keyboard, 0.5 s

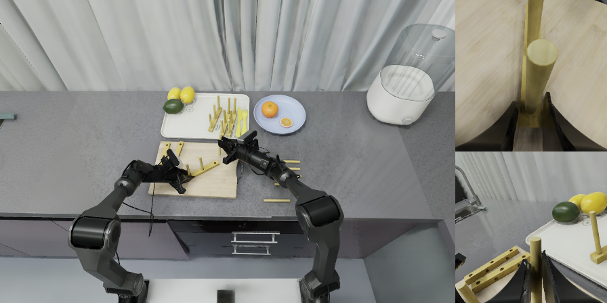R -40 812 584, -81 10 58, 58 29 76, 8. L -169 908 500, 58 73 35, 51 0 -86, 18. Camera 942, -2 83 56, 100 3 0

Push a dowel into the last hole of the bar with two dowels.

R> a2 f4 s2 x8 L> x18
